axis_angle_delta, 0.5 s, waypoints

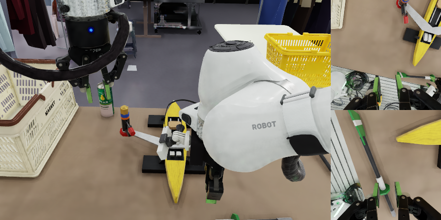R 282 -113 106, -2 -2 -100, 99 -10 -2, 33. L 372 142 308, 0 0 -100, 40 -92 0, 31. Camera -93 -8 585, 83 1 -56, 2 -100 2

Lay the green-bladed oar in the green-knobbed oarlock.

right position: -1.3 0.4 -1.4; rotation: 0.16 -0.16 0.98 5.5; gripper: 3.2
left gripper: 3.1
